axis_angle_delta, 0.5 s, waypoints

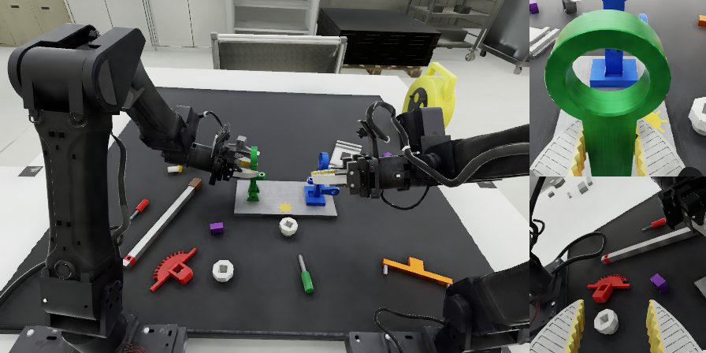R 227 -63 195, 4 98 -20, 86 -13 -49, 31. L 355 63 102, 3 -96 -27, -100 -3 1, 22. Camera -155 38 522, 76 -1 -65, 2 -100 4

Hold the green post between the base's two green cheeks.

right position: 0.0 0.0 0.0; gripper: 3.1
left position: 0.0 0.0 -1.2; rotation: 0.99 -0.08 0.12 0.8; gripper: 0.0
